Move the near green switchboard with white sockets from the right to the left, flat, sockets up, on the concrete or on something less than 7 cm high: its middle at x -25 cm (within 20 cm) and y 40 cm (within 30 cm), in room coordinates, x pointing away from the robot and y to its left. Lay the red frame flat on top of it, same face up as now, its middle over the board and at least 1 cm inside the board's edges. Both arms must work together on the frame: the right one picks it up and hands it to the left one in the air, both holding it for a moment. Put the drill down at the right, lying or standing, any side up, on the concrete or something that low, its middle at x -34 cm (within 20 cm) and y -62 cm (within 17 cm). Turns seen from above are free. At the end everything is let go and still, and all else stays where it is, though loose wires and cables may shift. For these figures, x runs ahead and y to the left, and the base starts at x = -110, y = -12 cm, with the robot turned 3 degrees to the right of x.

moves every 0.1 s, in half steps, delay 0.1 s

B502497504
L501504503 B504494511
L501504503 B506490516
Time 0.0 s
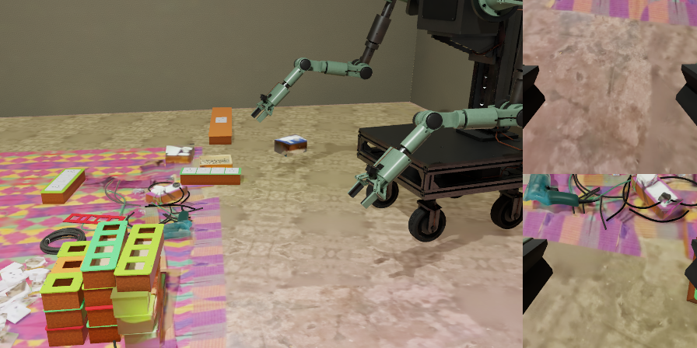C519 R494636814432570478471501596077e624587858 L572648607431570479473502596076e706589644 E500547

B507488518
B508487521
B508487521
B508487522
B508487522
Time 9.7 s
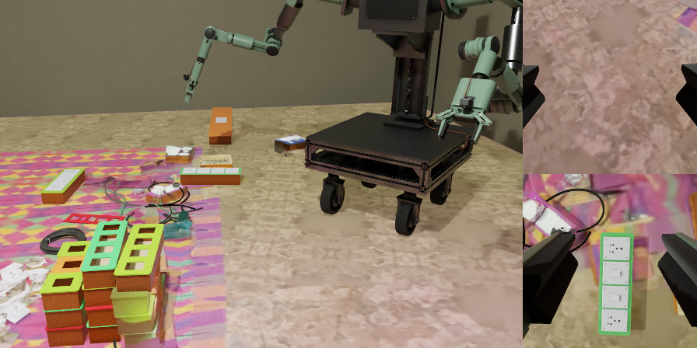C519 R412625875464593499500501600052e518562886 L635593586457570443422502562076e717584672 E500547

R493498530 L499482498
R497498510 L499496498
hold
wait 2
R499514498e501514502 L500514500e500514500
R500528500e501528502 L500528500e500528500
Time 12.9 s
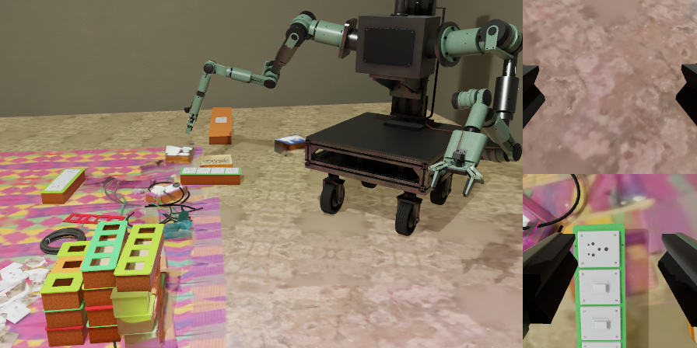C519 R411668881466594501503500600052e515604888 L634633586456570443422502562076e715627670 E500547

R500536500e503536500 L500534500e500534500
R500536500e501536502 L500536500e500536500
R500534500e500536500 L500536500e500536500
R500536500e502536499 L500536500e500536500
R500536500e502536499 L500536500e500534500
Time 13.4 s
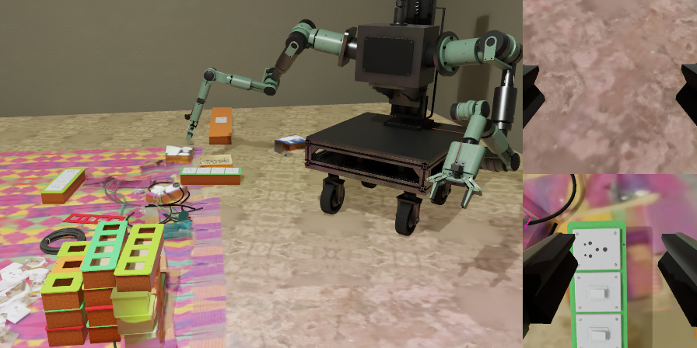C519 R411677881466594501503500600052e515612888 L634642586456570443422502562076e715636670 E500547

R500536500e503536500 L500536500e500536500
R500536500e501536502 L500536500e500536500
R500536500e501536502 L500534500e500536500
R500522500e502524499 L500522500e500522500
R500510500e502512499 L500512500e500512500
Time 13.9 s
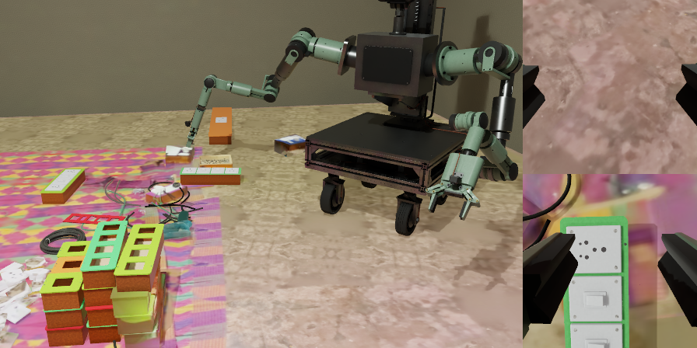C519 R411685881466594501503500600052e515620888 L634651586457570443422502562076e715644670 E500547

R500506500e501506502 L500506500e500506500
R500506500e501508502 L500506500e499508498
R500506500e501508502 L500506500e499510498
R500506500e500510503 L500506500e499510496
R500506500e501510504 L500506500e498512494
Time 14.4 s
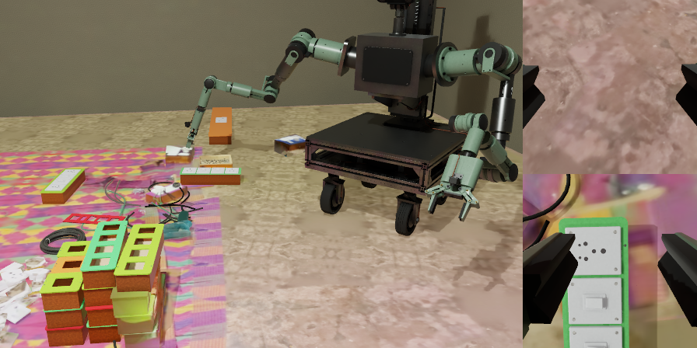C519 R411686881466594501503500600052e515621888 L634651586456569443422502562076e715645670 E500547

R498508501e501508502 L500506500e499510498
R500506500e501506502 L500504500e499506498
R500504500e501508502 L500506500e500508497
R501504502e501510502 L500506500e499510496
R501506502e501510504 L500506500e498512494
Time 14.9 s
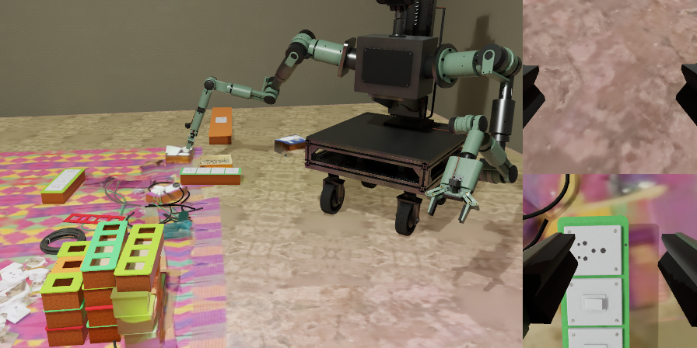C519 R411688881466594501503500600052e515623888 L634653586456570443422502562076e715646670 E500547

R500508500e501508502 L500506500e499508498
R500506500e500506500 L500506500e500506500
R500506500e501508502 L500506500e499508498
R500506500e500508503 L500506500e498510497
R500506500e500510503 L500506500e498510494
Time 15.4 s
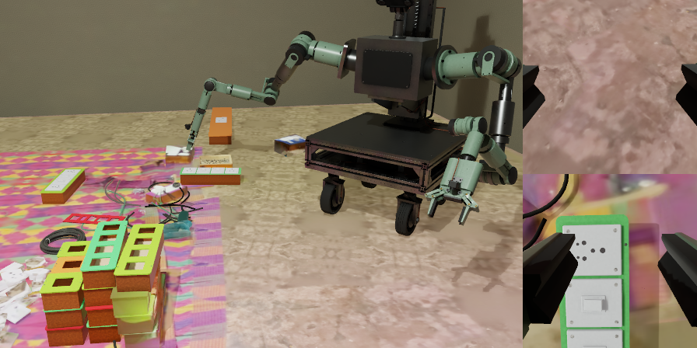C519 R411689881466594501503500600052e515624888 L634654586456569443422502562076e715648670 E500547

R500504500e500510503 L500506500e498512494
Re499510506 Le497512492
R500504500e500506503 Le499506496
Re500502500 Le500502500
Re500502500 Le500502500
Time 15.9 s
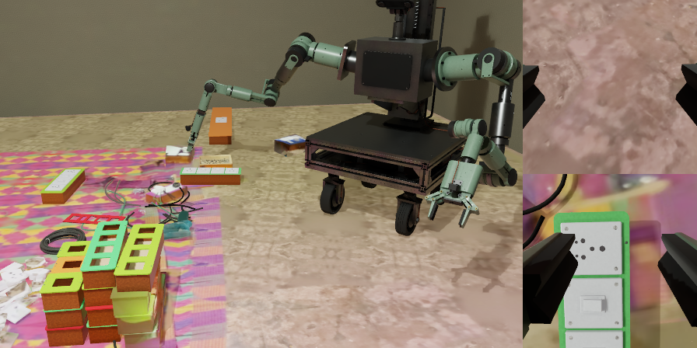C519 R411690881466594501503500600052e515626887 L635656586457570443422502562076e715649670 E500547

Re501502502 Le500502500
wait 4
R481516494
R463530488
R440550477500496500500
R423566471
R420576468
R424582470500498503500
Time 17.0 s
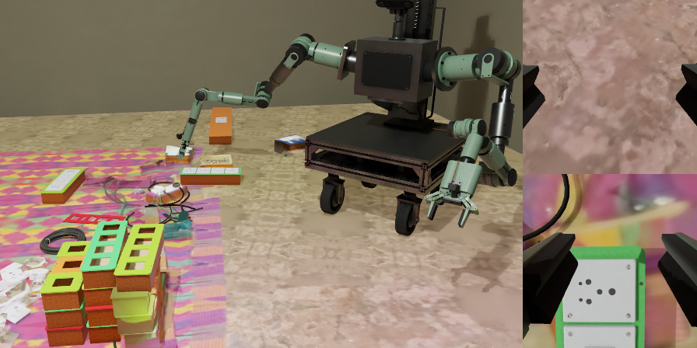C519 R398703877467594500502500600052e505626880 L634656586457570443422502562076e715649670 E500547

R451588479
R479590489
R506572495
R520550497
R539526498
